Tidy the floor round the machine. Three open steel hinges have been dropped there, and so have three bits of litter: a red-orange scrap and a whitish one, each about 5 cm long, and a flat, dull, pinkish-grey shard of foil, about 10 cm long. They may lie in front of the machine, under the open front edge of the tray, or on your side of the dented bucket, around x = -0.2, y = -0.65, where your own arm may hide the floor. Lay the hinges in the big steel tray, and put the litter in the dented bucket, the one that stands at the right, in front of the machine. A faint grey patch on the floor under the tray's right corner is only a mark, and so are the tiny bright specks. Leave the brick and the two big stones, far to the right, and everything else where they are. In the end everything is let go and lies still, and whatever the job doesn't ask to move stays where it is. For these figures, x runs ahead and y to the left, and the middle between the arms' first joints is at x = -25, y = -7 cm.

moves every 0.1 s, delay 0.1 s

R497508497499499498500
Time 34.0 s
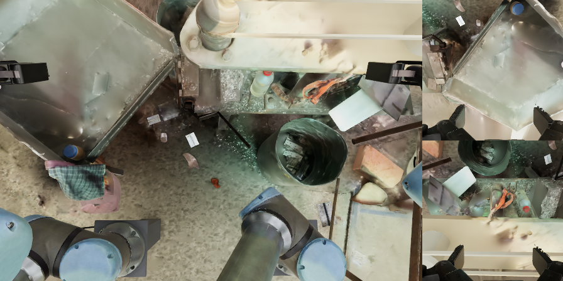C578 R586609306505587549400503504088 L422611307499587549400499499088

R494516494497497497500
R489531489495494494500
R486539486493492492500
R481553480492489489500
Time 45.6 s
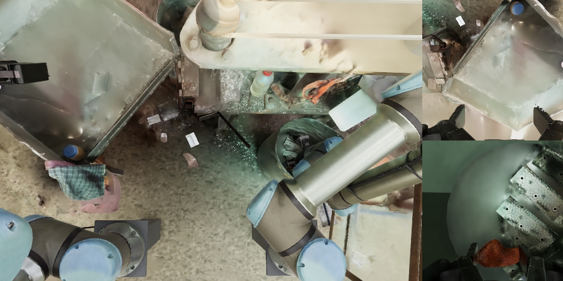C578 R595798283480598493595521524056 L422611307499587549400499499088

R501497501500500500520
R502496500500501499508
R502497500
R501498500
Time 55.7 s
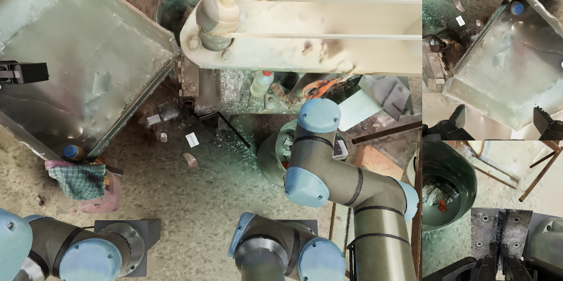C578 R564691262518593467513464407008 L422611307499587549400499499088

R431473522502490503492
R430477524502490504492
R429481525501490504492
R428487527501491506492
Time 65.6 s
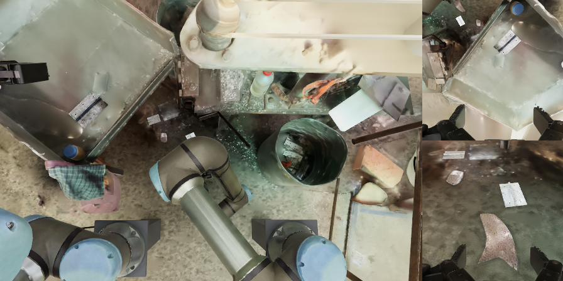C578 R486830287481576562596500529083 L422611307499587549400499499088

R497513511
R499508507
R499505504
R499502502
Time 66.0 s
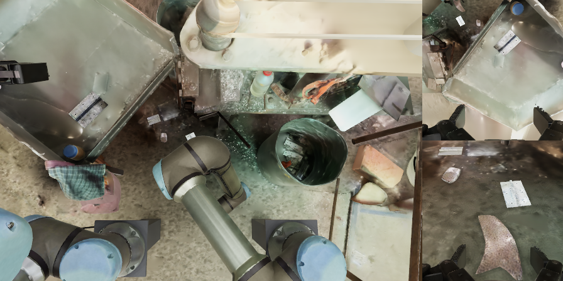C578 R486834290481576562596500529083 L422611307499587549400499499088

hold
hold
hold
R500500501501500500463
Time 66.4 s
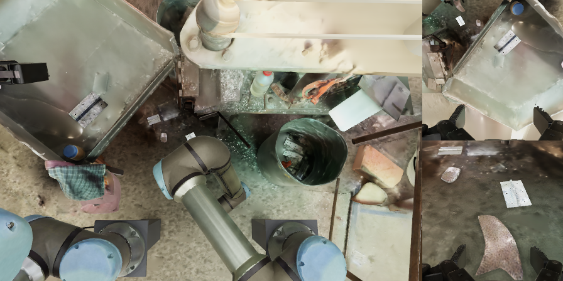C578 R485834290481576562596500529083 L422611307499587549400499499088

R500500501501500500463
R500500500501500500465
R500500500500500500482
R500500500500500500490
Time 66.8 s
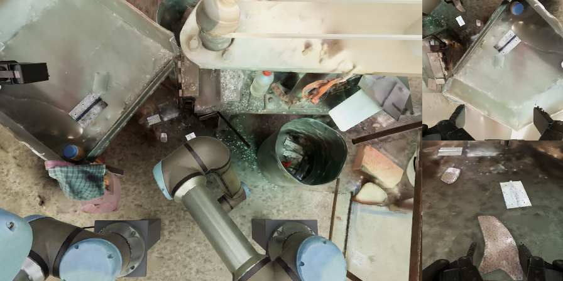C578 R485834290481576563596500529056 L422611307499587549400499499088

R500500500500500500491
R500500500500500500491
hold
R502493494
R503487488
R508474479496505500490
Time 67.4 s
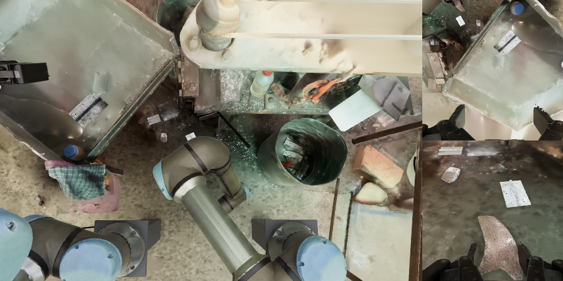C578 R486833288481576562596500529055 L422611307499587549400499499088

R511466474493509500490
R521455465486519499490
R528451461483525498490
R535447459481530497490
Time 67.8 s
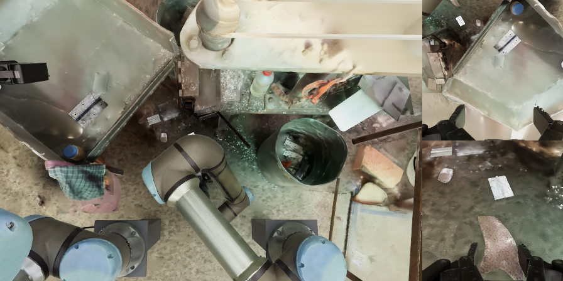C578 R494818276495585552600501509055 L422611307499587549400499499088

R536448459482530496490
R537448459481531494490
R536448458480532494490
R537450457479533495490
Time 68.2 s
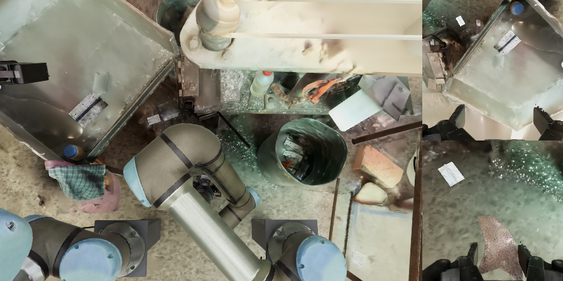C578 R508799260518595527595491471055 L422611307499587549400499499088

R538452457478533496490
R540457462477533497490
R541460465477534498490
R541467472479534500490
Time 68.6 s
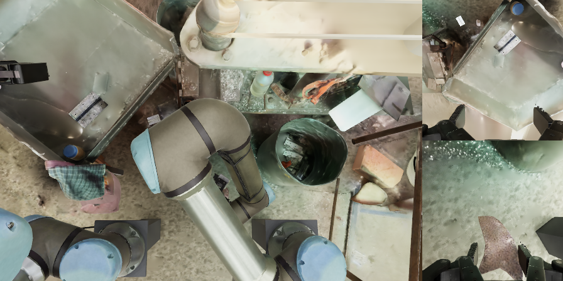C578 R521785247526596494578475442055 L422611307499587549400499499088

R541470476481533501490
R537474484484532502490
R534475488486531503490
R531472495488531501490
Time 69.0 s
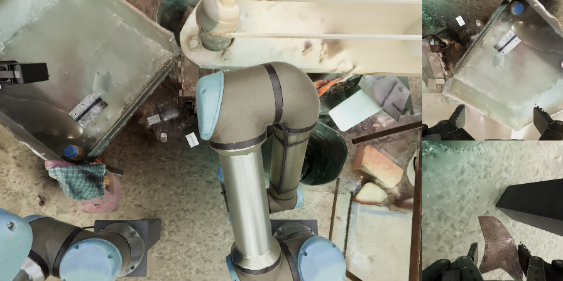C578 R536774239516591461549459423055 L422611307499587549400499499088

R531469498489531500490
R534460506490531493490
R538455509491531489490
R541448516493528483490
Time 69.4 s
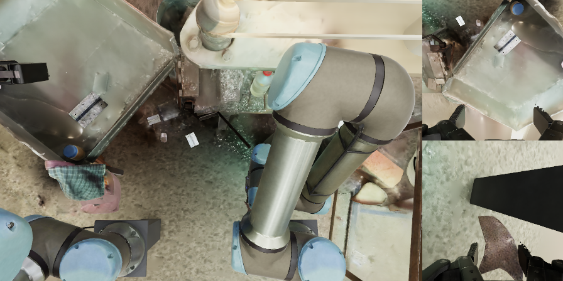C578 R550759239500583444509444418055 L422611307499587549400499499088

R541448518494526481490
R542446525497524477490
R543446529499524474490
R543450536503521474490
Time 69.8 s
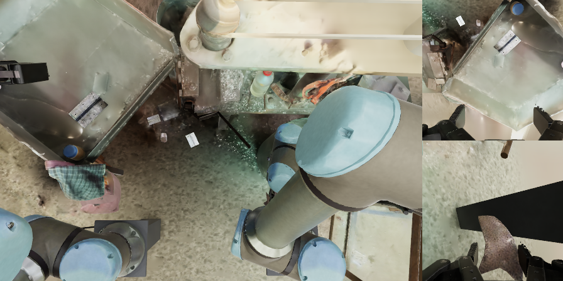C578 R563742246502580440473442423055 L422611307499587549400499499088

R543456540506519475490
R541470545510516479490
R540479547512514481490
R538495550515511485490
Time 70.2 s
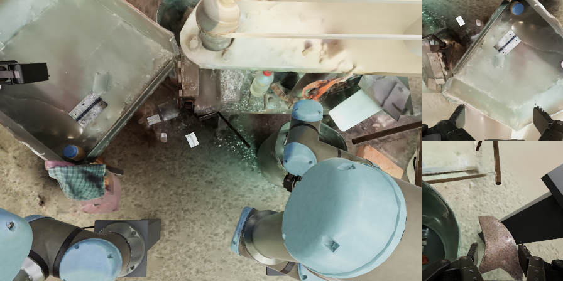C578 R579727263513584447438465430055 L422611307499587549400499499088

R538503551517510487490
R534517547517511492490
R530523543516512494490
R524537536515515498490
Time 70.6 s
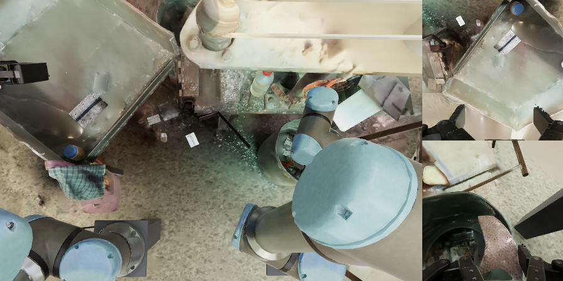C578 R592731280517591463425488435055 L422611307499587549400499499088

R522546532515518499490
R518559524514519502490
R516567518513519503490
R511573507509514503490
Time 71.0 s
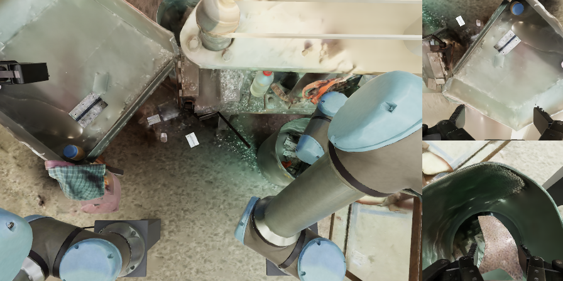C578 R598751290510597477412498452055 L422611307499587549400499499088

R509575500506511502490
R505571493503505501490
R503567490502503501490
R501553490
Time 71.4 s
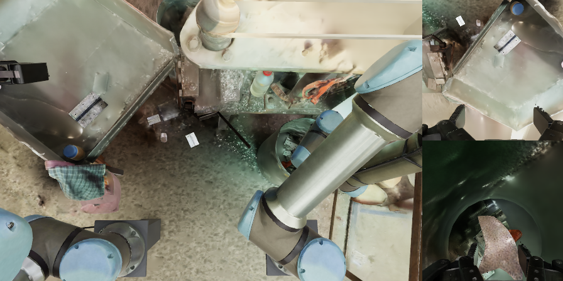C578 R601774290506598482408498461055 L422611307499587549400499499088

R500543491
R500528494
R500520495
R501509498
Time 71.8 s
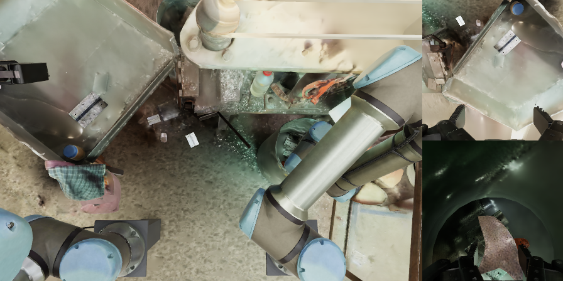C578 R601790286505598482408498461055 L422611307499587549400499499088

R501504499
hold
hold
R500499501500500500520
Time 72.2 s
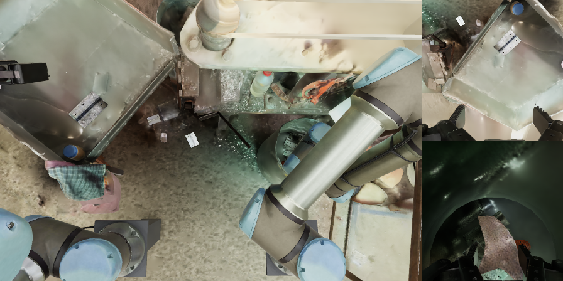C578 R601791286505598482408498461055 L422611307499587549400499499088

R500499501500500500520
R500498501500500500520
R501496501501500499508
R500497501
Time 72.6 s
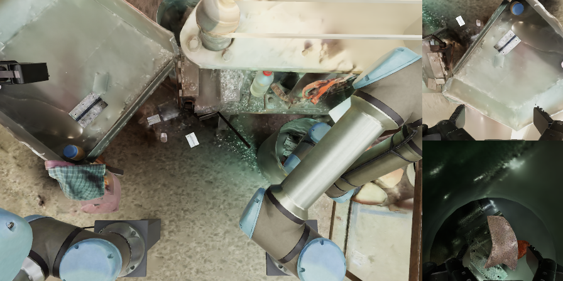C578 R601790286505598483408498461074 L422611307499587549400499499088

R500498500
hold
hold
hold
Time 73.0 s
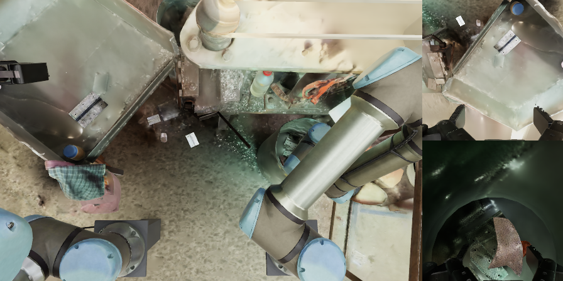C578 R601790286506598483408499461074 L422611307499587549400499499088

R500491503
R500482505
R500466509
R499456510
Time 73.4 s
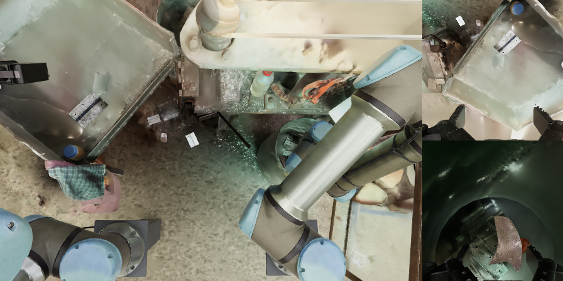C578 R601784288506598483408498461074 L422611307499587549400499499088

R497441513501497501500
R494434513501495502500
R487429513503488505500
R482429512504483507500
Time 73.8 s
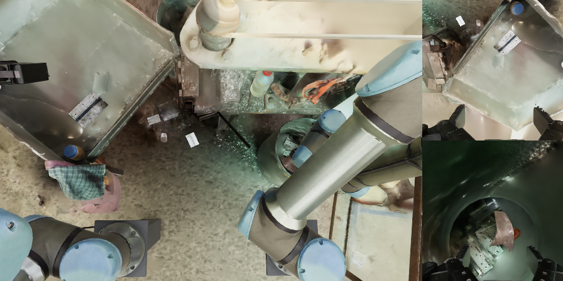C578 R600765292505599484410497457074 L422611307499587549400499499088

R473437508507475509500
R469445505508471509500
R462459500510467510484
R459466499510466510484
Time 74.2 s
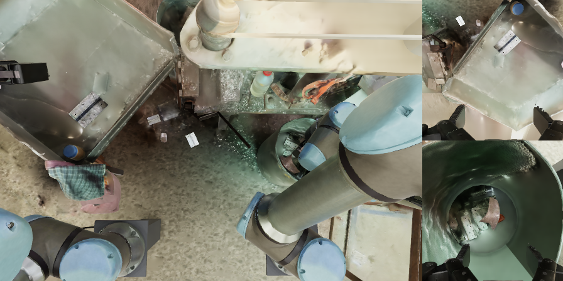C578 R588740294496600494432493427073 L422611307499587549400499499088

R453479495510467511486
R450486494510468510500
R441499488509468512500
R435507485509467512500
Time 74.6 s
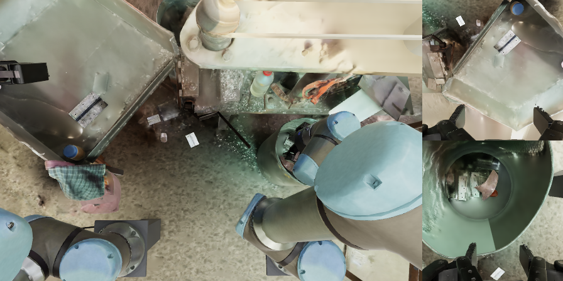C578 R573735292485599501464496407059 L422611307499587549400499499088

R431518480507468514500
R431525478505469515500
R434532476503471517500
R436535475503472517500
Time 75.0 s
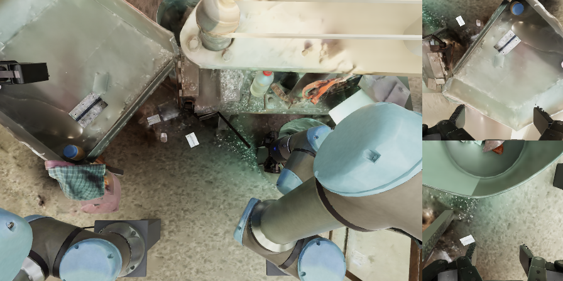C578 R548741284467594499504501400059 L422611307499587549400499499088

R439538473503474515500
R441540471504475513500
R442541470505475509500
R442540470507475506500
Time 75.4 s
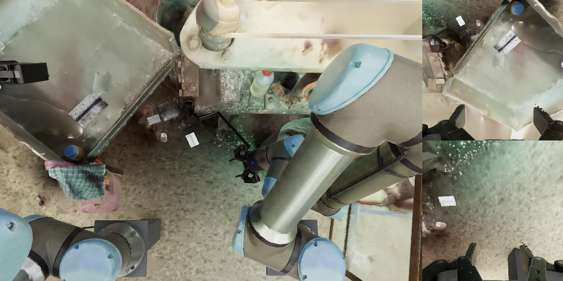C578 R526755274452587489536509407059 L422611307499587549400499499088

R446535473510476499500
R451530476513477495500
R457523482515478490500
R462518485515479488500
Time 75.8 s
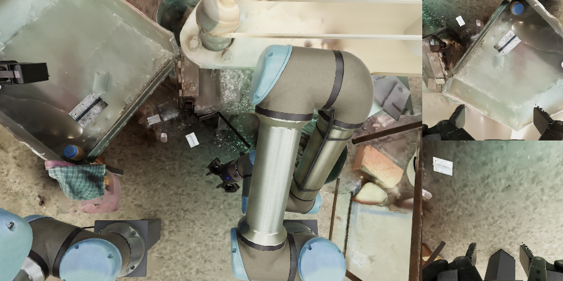C578 R507768264457589487563519425059 L422611307499587549400499499088

R467511494516481485500
R469508499517482484500
R469504511518484485500
R467504516518485486500
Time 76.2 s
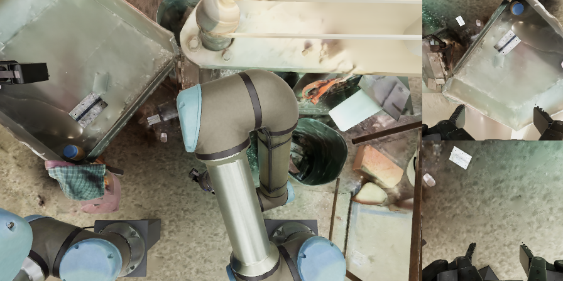C578 R494773263479598501585519450059 L422611307499587549400499499088

R463510529518486486500
R458517538518485486500
R457527547516485488500
R460535548513486489500
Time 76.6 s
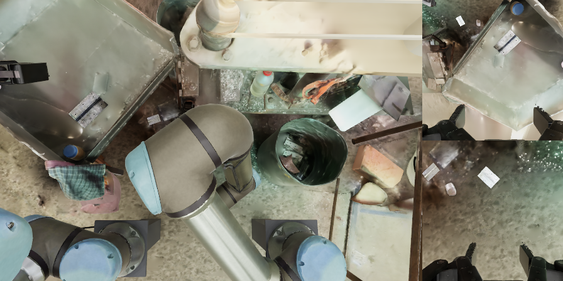C578 R479778275493597521595513471059 L422611307499587549400499499088

R464542550509487490500
R466544549507488491500
R467546549506488492500
R467547549506488494500
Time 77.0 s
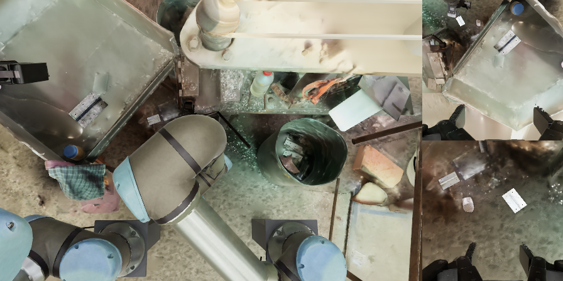C578 R465793294500595532599505487059 L422611307499587549400499499088

R469547547505488495500
R470546545504488497500
R477542538503490498500
R482538532502492499500
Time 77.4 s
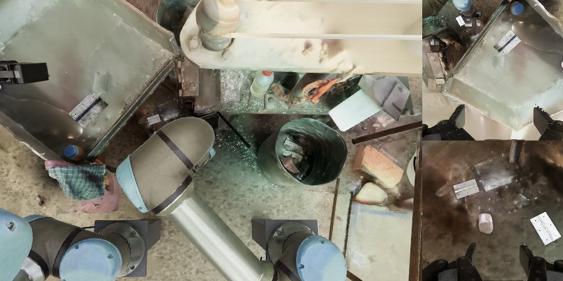C578 R454810311498593538600501502059 L422611307499587549400499499088

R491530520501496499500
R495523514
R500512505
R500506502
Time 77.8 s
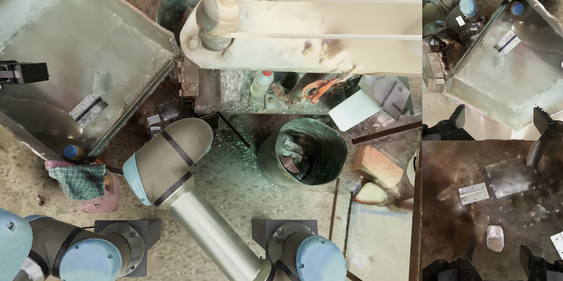C578 R451818317498592539600500506059 L422611307499587549400499499088

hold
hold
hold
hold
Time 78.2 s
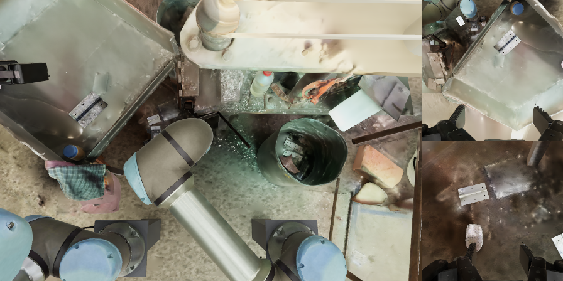C578 R451819317498592538600500506059 L422611307499587549400499499088

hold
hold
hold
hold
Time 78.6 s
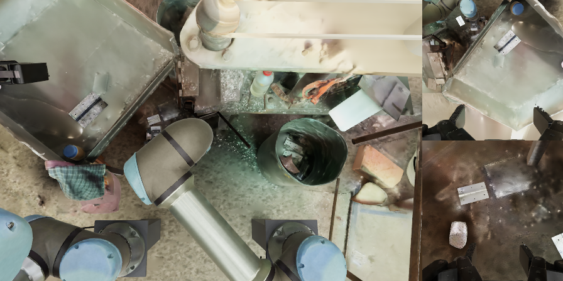C578 R451819317498592538600500506059 L422611307499587549400499499088

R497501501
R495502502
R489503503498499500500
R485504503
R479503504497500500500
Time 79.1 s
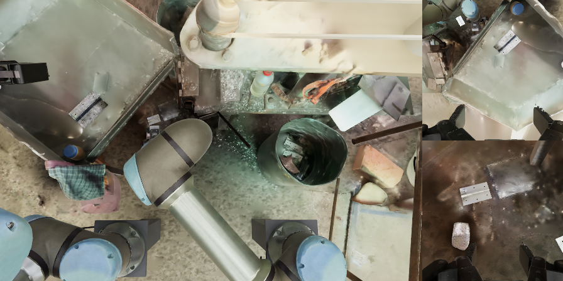C578 R448820318498593537600500507059 L422611307499587549400499499088

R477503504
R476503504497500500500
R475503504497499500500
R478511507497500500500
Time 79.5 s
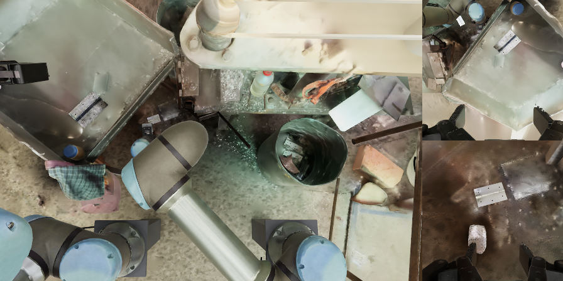C578 R440821319498594534600500506059 L422611307499587549400499499088

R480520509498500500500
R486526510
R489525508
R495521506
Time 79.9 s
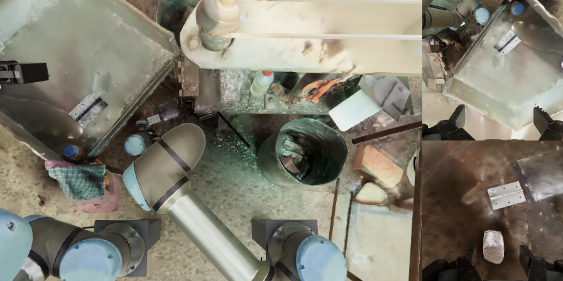C578 R433829323498595532600500506059 L422611307499587549400499499088

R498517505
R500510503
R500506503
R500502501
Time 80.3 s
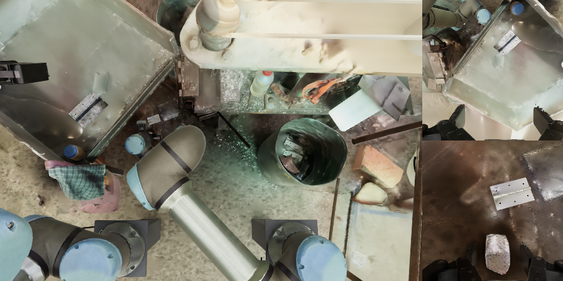C578 R432833324498595532600500506059 L422611307499587549400499499088

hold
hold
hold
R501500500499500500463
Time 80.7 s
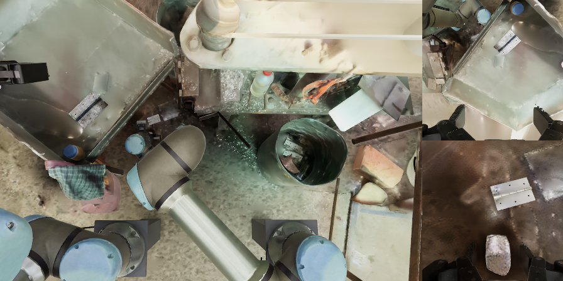C578 R432834324498595532600500506059 L422611307499587549400499499088

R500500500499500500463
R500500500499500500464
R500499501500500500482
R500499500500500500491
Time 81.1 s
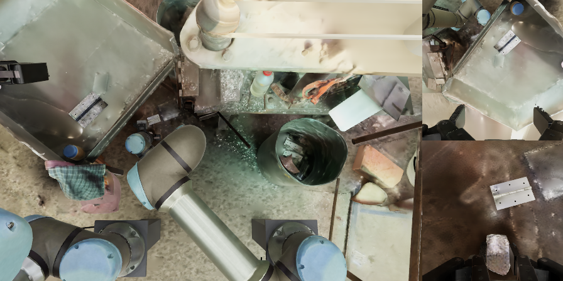C578 R432834324498595531600500506031 L422611307499587549400499499088

R499498501500500500491
R499498500500500500491
R499498501
R498498501
R498498501
R498498501
R499498501
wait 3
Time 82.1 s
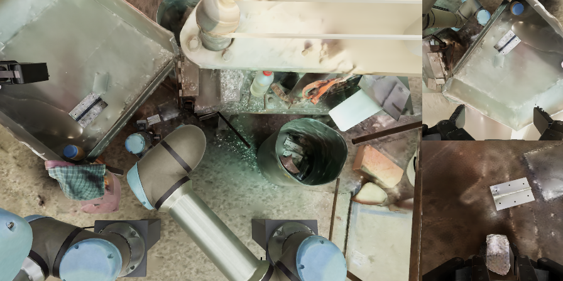C578 R432833324498595531600500506031 L422611307499587549400499499088

hold
R500492497
R500483495
R506470489500503501490
R512463485500506501490
R526456478499512502490
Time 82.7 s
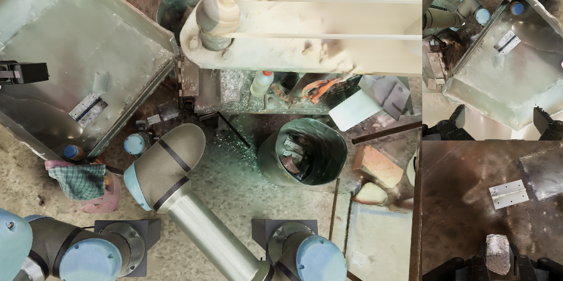C578 R435824320498595531600501503031 L422611307499587549400499499088

R535454475499516502490
R546453471499520502490
R549454470500521502490
R551455468500521502490
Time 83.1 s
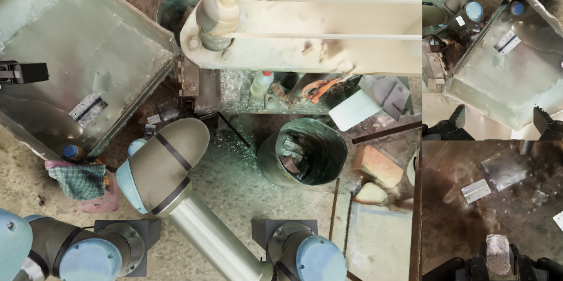C578 R447810312502595530599503484031 L422611307499587549400499499088

R551456468500521502490
R551456468500521501490
R552456468501521501490
R551456469501521500490
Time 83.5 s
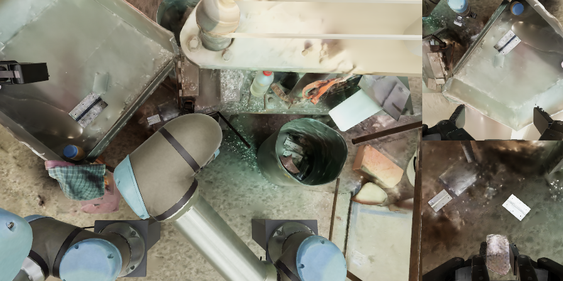C578 R466793300508596528591505458031 L422611307499587549400499499088

R552456469501521500490
R551456469501521499490
R552456468501521499490
R552456468500522499490
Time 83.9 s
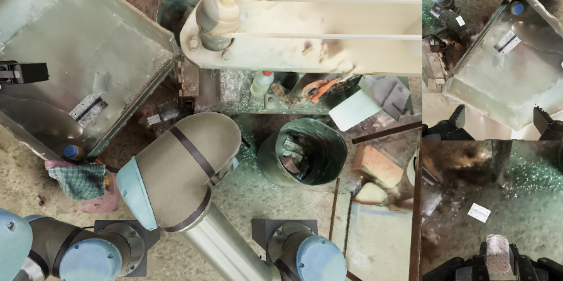C578 R487775287517595526574505433031 L422611307499587549400499499088

R552456468499522500490
R552456469499522499490
R552456469499521498490
R553456471498521497490
